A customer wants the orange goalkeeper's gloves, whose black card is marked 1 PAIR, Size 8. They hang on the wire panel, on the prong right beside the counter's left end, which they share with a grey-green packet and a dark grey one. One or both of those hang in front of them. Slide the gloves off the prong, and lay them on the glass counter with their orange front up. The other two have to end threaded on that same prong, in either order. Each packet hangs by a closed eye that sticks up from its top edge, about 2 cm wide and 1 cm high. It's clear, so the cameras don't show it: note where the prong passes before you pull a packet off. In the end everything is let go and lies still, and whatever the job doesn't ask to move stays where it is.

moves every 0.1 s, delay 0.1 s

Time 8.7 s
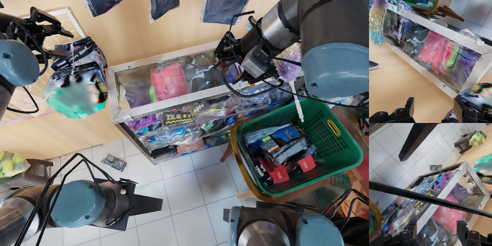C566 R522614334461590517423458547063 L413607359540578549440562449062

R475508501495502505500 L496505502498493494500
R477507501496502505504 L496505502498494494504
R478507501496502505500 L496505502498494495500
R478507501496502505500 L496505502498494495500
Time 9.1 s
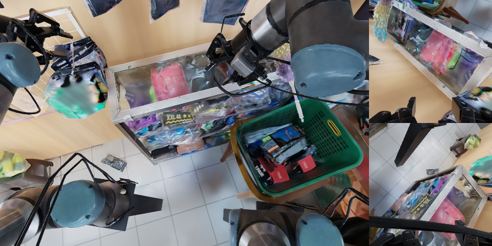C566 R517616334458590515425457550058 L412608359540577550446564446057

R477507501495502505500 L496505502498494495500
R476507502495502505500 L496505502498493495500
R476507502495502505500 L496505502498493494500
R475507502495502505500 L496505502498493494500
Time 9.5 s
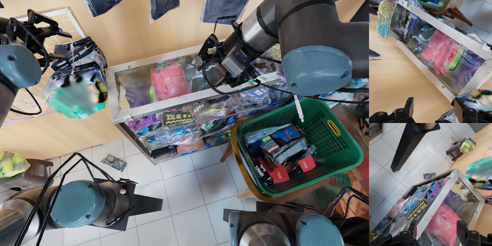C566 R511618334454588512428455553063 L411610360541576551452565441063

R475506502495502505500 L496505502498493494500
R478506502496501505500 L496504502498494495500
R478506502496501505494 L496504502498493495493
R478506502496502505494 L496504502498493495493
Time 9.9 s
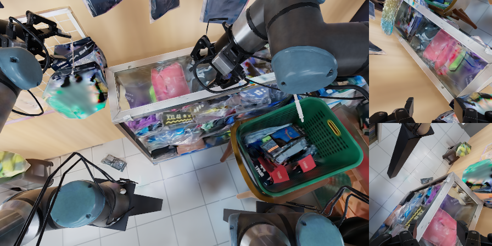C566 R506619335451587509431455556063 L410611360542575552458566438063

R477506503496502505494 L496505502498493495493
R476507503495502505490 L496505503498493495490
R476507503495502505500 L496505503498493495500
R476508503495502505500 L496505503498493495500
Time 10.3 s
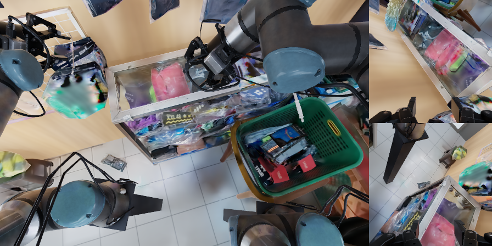C566 R501621335448585507433454558056 L410612361542574553464567435056

R476507503495502505500 L496505503498493495500
R478506503496502505500 L496505502498494495500
R478506503496502505500 L496505502498494495500
R477506504496502505500 L496505502498494495500
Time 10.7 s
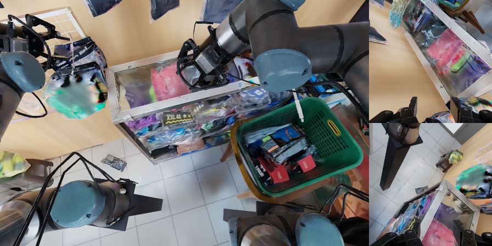C566 R495623336444583505436453561052 L408613361542573554471567432053

R477507504496502505500 L496506503498493495500
R476508504496503505500 L496506503498493495500
R476508504496503505500 L496506503498493495500
R476508504496503505500 L496506503498493494500
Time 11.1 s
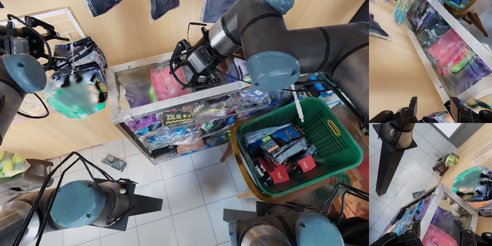C566 R490624337441581503439453564052 L408614362542572555477567429053

R476508504496503505500 L496505503498493494500
R478507504496502504500 L497505503498494495500
R478507504496502504500 L497505503498494495500
R478507504496502504500 L497505504498494494500
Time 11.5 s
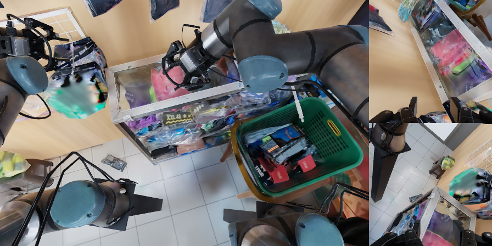C566 R484626338438578502443453567052 L407616363542571556485566427053

R477507505496503505500 L496505504498494494500
R477507505497503505500 L496506504498494494500
R476507505497503505500 L496506504498494494500
R476508505497503505500 L496506504498494494500
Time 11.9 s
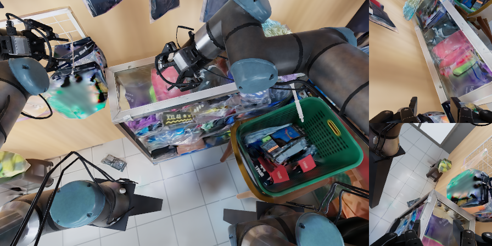C566 R478628339435576501446453570052 L406617364542570557491566425053

R476508504496503505500 L496506504498493493500
R478508504496503504500 L496505503499494494500
R478507504496503504495 L496505503499494494494
R478507504497503504495 L496505503499495493494
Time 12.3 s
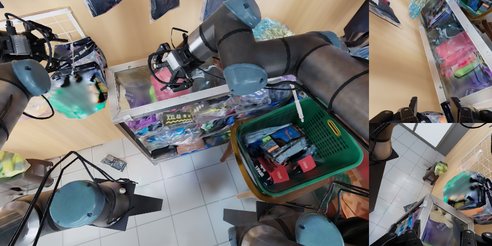C566 R474629340432573501449453572052 L405618364543569558498565424053

R477507504497503504495 L496506503499495493494
R477507504497503505490 L496506503499495493490
R476507504497503505500 L496506503499495493500
R476507503497503505500 L496506503499495493500
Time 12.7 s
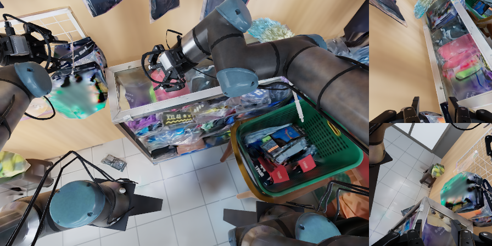C566 R468631341429571501453453575047 L404619365544567559506564423047

R476508503497503505500 L496506503499495492500
R478507503497502504504 L496505503499495493500
R478507503497502504500 L496505503499495493500
R477506502497502504500 L496505503499496493500
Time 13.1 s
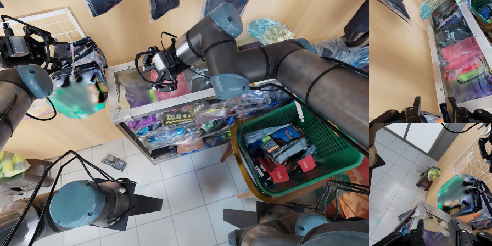C566 R462633342427568500457453577042 L403621366546565561513563423043

R476505503497503504500 L496505502499496492500
R476505503497503505500 L495506502499496492500
R475505503497503505500 L495506502499496492500
R475505502497503505500 L495506502499496492500
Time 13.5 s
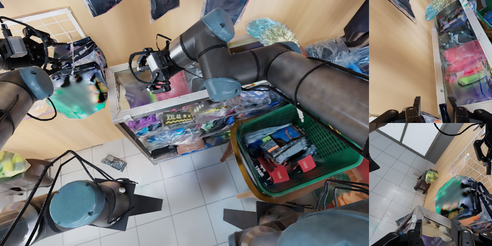C566 R457634342424565501460453579047 L402622366548563562519561423043

R475506502497503505500 L495506502499496492500
R477505502497502504500 L496505502499496493500
R477505502497502504500 L495505502499497492500
R477504502497502504500 L495505501500497492500
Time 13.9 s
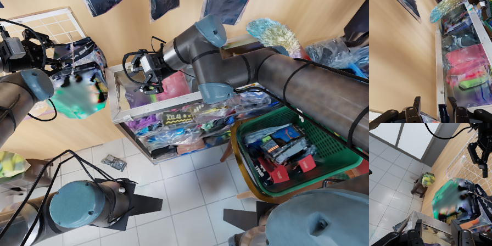C566 R451635343422562501464454581047 L401623367550560563525559423043

R476504502497502504500 L494505501500497492500
R476504501496502505500 L494505501500497492500
R475504501496502505500 L494505501499497491500
R475504501496503505500 L494505501499497491500
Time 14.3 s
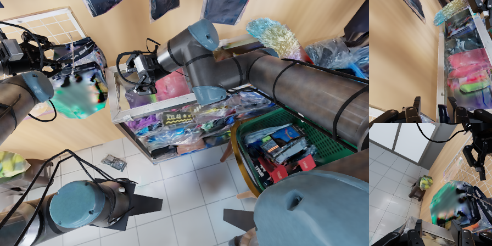C566 R446636343420560500467455583047 L400624367552557564531557424043

R475504501496503505500 L494505501499497491500
R477504501497502504500 L494505500499497492500
R477504502497502504500 L494505500500498492500
R477504503496502504500 L493505500500498492500
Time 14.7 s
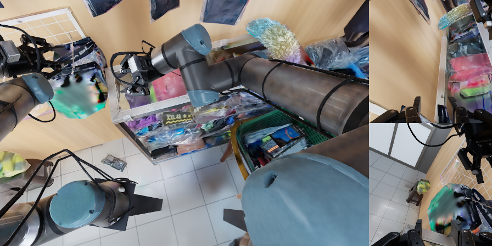C566 R440637344418557500470456585047 L398626367554553565537554424043

R476504503496501504500 L493505500500498492500
R476504503495501504500 L492505500499498492500
R475504503495501504500 L492504500499498491500
R475504504495501504500 L492504500499498491500
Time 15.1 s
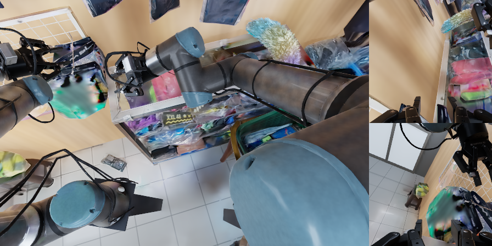C566 R434638344416554499473458587047 L397627367557550565541551425043

R475504504495502504500 L492504501499498491500
R477503503496501503500 L492503501499498492500
R478503505496501503500 L491504502499498492500
R478504506495501502500 L491504502499498492500
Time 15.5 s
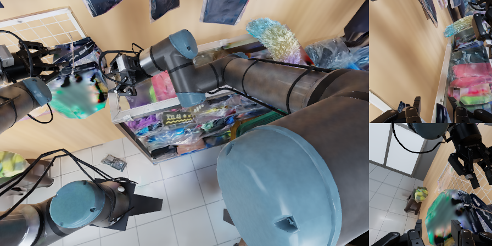C566 R429639345414552498475461588047 L395628367559547566546547425043

R478504508495501502500 L490505503498498492500
R477504509495501502500 L489505504498498492500
R477504510495501502500 L488505504498498492500
R477504510495500502500 L488505504498498492500
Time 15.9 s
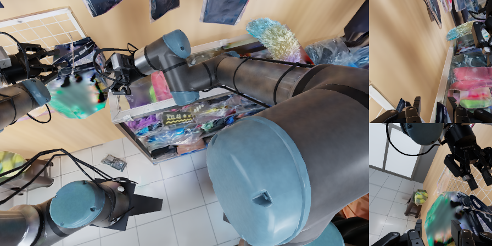C566 R423640347413550497476464590047 L392629368561544566550543425043

R477504510494500502500 L488505504498498492500
R479504509495500501500 L489505504498498492500
R480504510495500501500 L489506506497498493500
R481504512495500500500 L489507508496498493500
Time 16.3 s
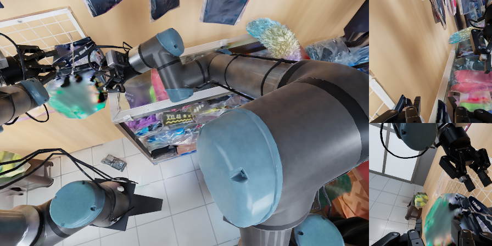C566 R418641349413548495477468592047 L390631369563541566554538425043

R481504514494500500500 L488507510495498494500
R481505515494500500500 L488508511494498494500
R481505516494500500500 L487509511494498494500
R481505516494500499500 L487509512494498494500
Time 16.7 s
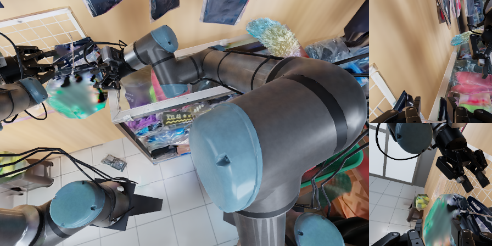C566 R415642352413548493477471593047 L387632371564540566557532425043

R481505516494500499500 L487509512494498494500
R483504514495500499500 L488508511494498494500
R484504515494500499500 L490508512493498495500
R484503516494499499500 L491509513493499496500
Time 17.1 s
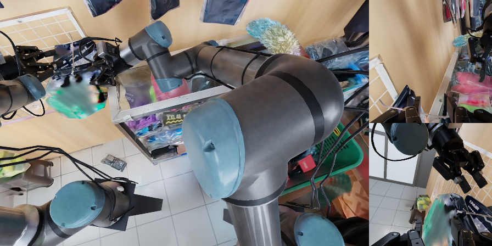C566 R410643356413548491477476594047 L384634374565541565560526424043

R485503518494499499500 L491509514492499497500
R485503519494499498500 L492510515492499498500
R485503519494499498500 L492510515491499498500
R485503519494499498500 L492510515491499498500
